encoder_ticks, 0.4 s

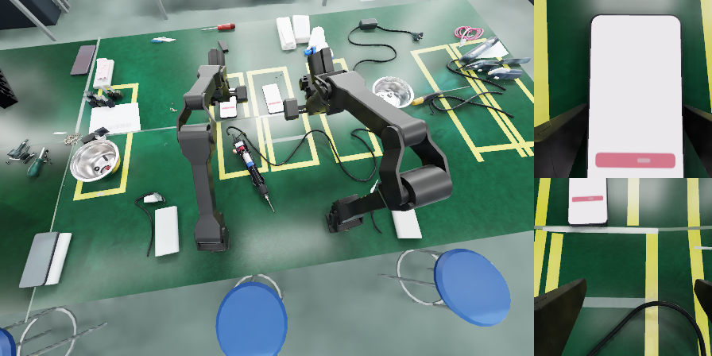R joints 8 88 65 -38 3 6, 375 -158 134, 50 1 -87, 2 -100 0, 86. L joints -7 141 117 -41 -2 -4, 571 130 14, 42 -3 -91, -5 -100 1, 68. Camera -39 39 659, 34 -4 -94, -15 -99 -1
2139,3046,2793,1615,2086,2115,86,1967,3657,3379,1586,2028,1999,68

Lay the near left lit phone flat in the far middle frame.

2139,3046,2793,1615,2086,2115,86,1967,3660,3377,1595,2028,1999,86
